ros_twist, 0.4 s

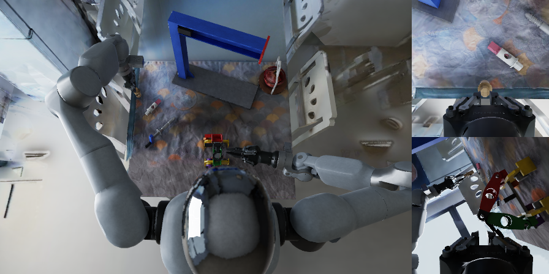R 280 -52 162, 21 97 -13, -48 -2 -88, 15. L 588 374 88, 0 0 -100, -100 -2 0, 17. Camera -8 28 1217, 31 1 -95, 2 -100 -1

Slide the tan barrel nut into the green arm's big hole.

right_twist: {linear: {x: 0.000, y: 0.000, z: 0.000}, angular: {x: 0.00, y: 0.00, z: 0.00}}
right_gripper: {position: 0.014}
left_twist: {linear: {x: 0.001, y: -0.001, z: 0.001}, angular: {x: 0.00, y: 0.00, z: 0.00}}
left_gripper: {position: 0.000}
